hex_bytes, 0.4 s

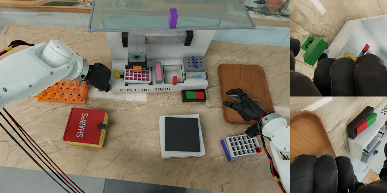R 330 703 285, -88 38 28, -44 -47 -77, 69, tips -53 -97 187, -34 -191 208, -24 -119 108, -11 -113 98, 0 -120 88. L -183 702 383, -31 86 41, 95 31 5, 38, tips -49 128 201, -38 170 196, -32 128 106, -16 126 95, -5 130 83. Camera 777, 1 91 41, 100 -1 0

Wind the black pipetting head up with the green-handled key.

8008008008008008004588008008008008008008008008008008008008008008008187FA7E37FC810804FFF8CF8A57D387E73A7AC800800800800800800800800800
